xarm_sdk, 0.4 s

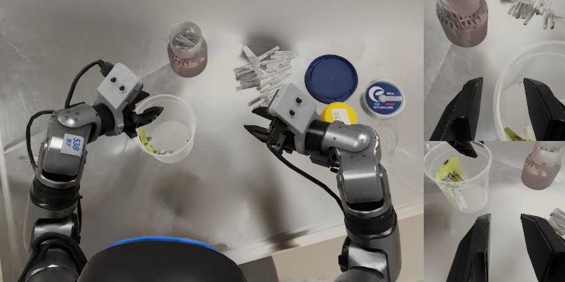R 292 -88 153, 39 75 -52, 88 -48 -3, 26. L 339 92 105, 51 -58 -63, -70 -71 9, 36. Camera 106 -21 700, 26 0 -96, 2 -100 0
right.set_servo_cartesian([291.8, -88.0, 152.8, -177.2, -58.3, 59.1])
right.set_gripper_position(274)
left.set_servo_cartesian([338.5, 91.7, 104.5, 171.7, -50.2, -38.2])
left.set_gripper_position(376)

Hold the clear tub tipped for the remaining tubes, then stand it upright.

right.set_servo_cartesian([330.6, 19.9, 140.1, -171.9, -51.8, 54.1])
right.set_gripper_position(400)
left.set_servo_cartesian([337.8, 155.0, 148.6, 175.1, -55.5, -41.1])
left.set_gripper_position(370)
